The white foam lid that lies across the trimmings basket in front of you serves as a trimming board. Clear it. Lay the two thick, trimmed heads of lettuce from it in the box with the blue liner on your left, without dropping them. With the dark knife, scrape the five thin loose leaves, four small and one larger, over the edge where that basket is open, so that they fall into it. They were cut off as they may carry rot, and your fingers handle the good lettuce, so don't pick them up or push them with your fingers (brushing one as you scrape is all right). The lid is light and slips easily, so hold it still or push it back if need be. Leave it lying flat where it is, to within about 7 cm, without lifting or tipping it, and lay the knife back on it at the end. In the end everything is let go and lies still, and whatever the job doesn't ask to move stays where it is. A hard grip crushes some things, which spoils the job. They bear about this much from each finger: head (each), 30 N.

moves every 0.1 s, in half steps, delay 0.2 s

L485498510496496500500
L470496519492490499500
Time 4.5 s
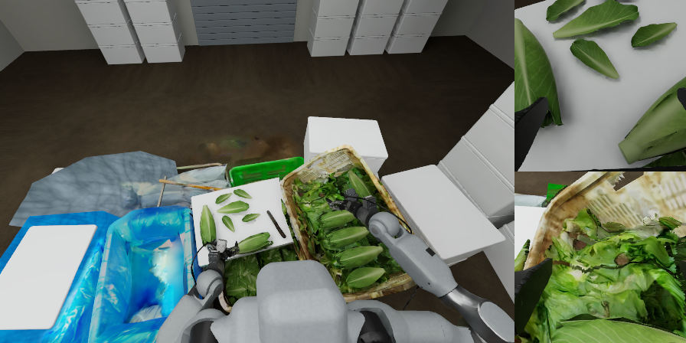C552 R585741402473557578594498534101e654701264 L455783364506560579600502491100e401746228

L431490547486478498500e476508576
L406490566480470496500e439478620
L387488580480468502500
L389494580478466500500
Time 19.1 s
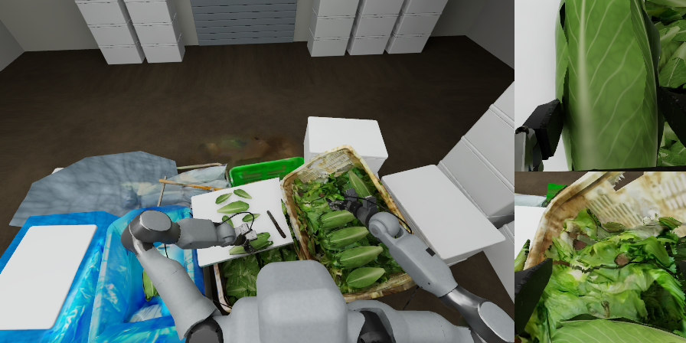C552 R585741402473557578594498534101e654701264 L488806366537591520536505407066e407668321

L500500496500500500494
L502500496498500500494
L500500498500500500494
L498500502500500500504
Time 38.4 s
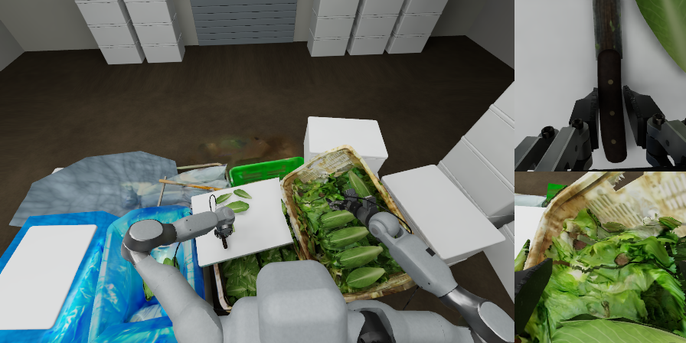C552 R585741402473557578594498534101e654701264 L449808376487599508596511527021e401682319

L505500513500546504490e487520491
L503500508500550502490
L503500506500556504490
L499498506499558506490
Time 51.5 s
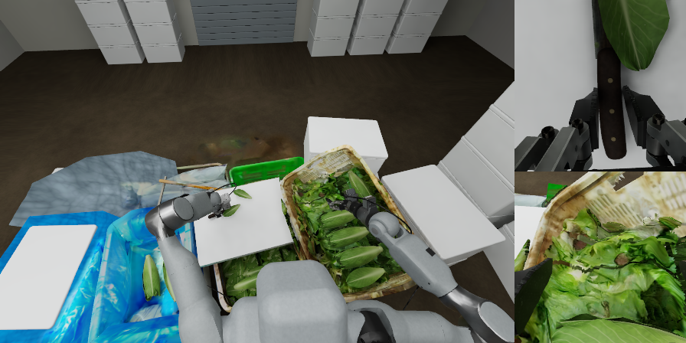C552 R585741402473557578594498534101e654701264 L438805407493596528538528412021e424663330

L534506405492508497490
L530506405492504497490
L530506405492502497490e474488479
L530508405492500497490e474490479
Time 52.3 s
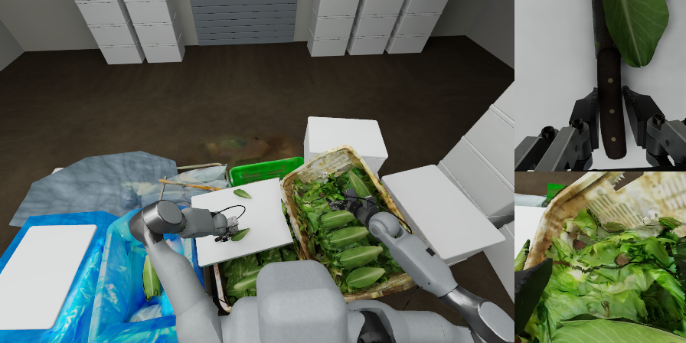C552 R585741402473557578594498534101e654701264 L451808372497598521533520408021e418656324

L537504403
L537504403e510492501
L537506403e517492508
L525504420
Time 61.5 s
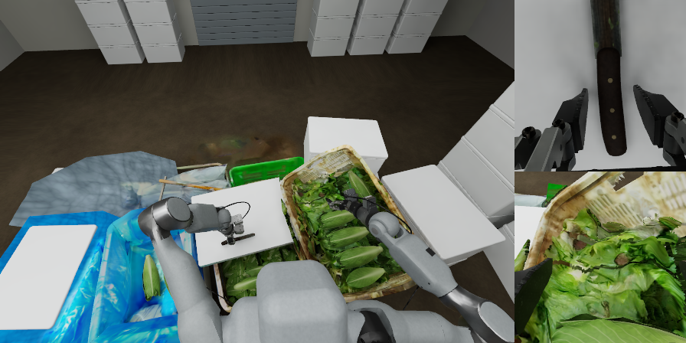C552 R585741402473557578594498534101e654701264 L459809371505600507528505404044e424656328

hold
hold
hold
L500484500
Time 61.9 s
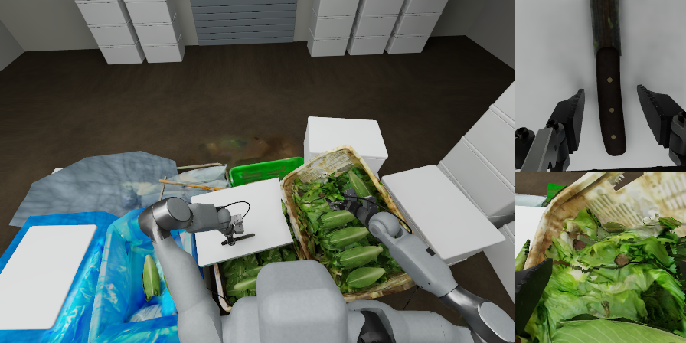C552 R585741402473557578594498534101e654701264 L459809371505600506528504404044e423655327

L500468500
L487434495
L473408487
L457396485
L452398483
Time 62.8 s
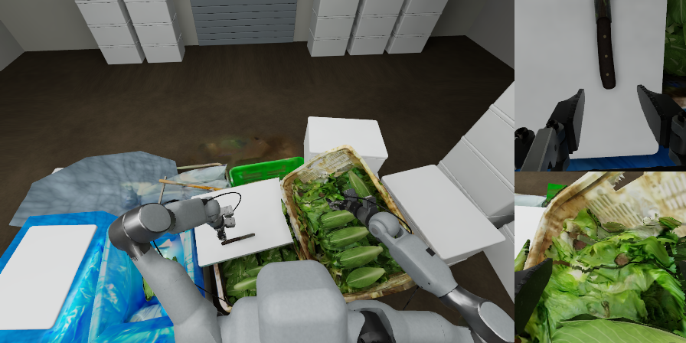C552 R585741402473557578594498534101e654701264 L450782367505600506528504404044e418638311

hold
hold
hold
hold
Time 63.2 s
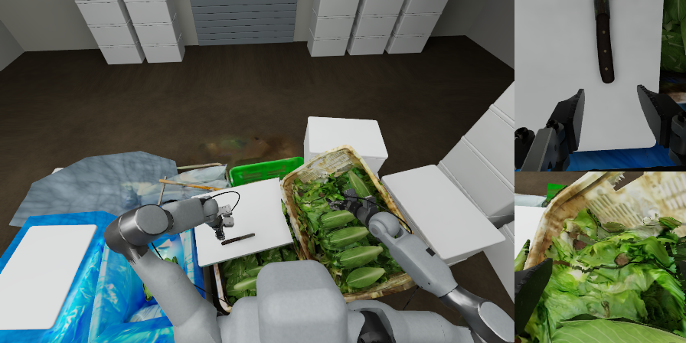C552 R585741402473557578594498534101e654701264 L449781367505600506528504404044e417637309

hold
hold
hold
hold
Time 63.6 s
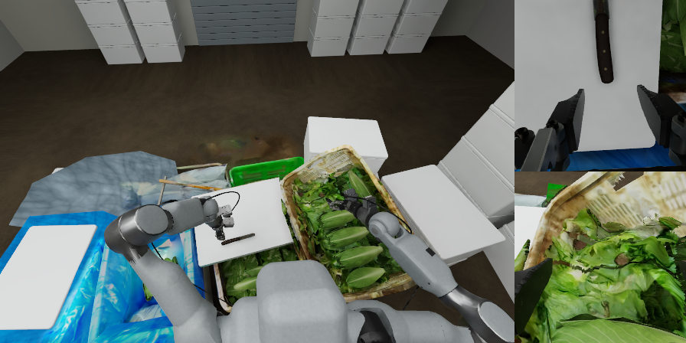C552 R585741402473557578594498534101e654701264 L449781367505600506528504404044e417637309

hold
hold
hold
hold
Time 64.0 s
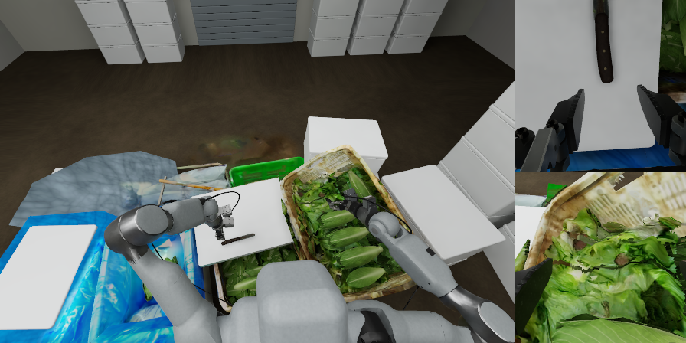C552 R585741402473557578594498534101e654701264 L449781367505600506528504404044e417637309

hold
hold
hold
hold
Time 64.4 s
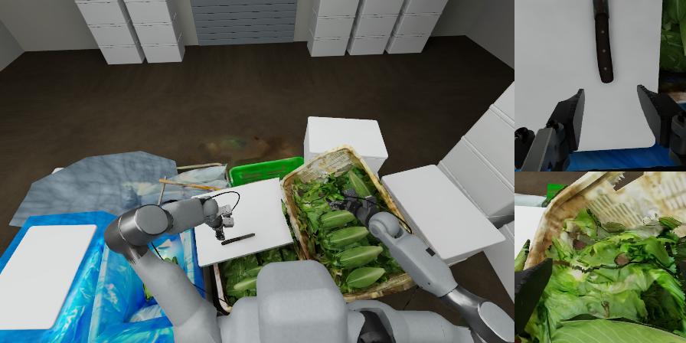C552 R585741402473557578594498534101e654701264 L449781367505600506528504404044e417637309

done
